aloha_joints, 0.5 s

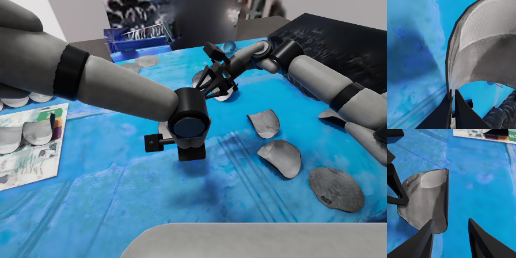R joints -43 29 -34 -90 15 7 -83, 531 31 221, -26 78 -57, 92 38 10, 38. L joints -87 37 -100 -123 -116 -56 -35, 425 62 134, 65 1 -76, 76 11 64, 3. Torso joints 560. Base. Camera 64 58 549, 70 -1 -72, 0 -100 1
[-1.515, 0.652, -1.741, -2.146, -2.030, -0.983, -0.604, 0.04, -0.751, 0.500, -0.592, -1.572, 0.262, 0.118, -1.446, 0.42, 0.560, 0.000, 0.000, 0.000]

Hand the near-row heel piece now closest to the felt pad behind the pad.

[-1.517, 0.652, -1.739, -2.140, -2.030, -0.983, -0.604, 0.00, -0.752, 0.501, -0.601, -1.571, 0.264, 0.117, -1.433, 0.42, 0.560, 0.000, 0.000, 0.000]
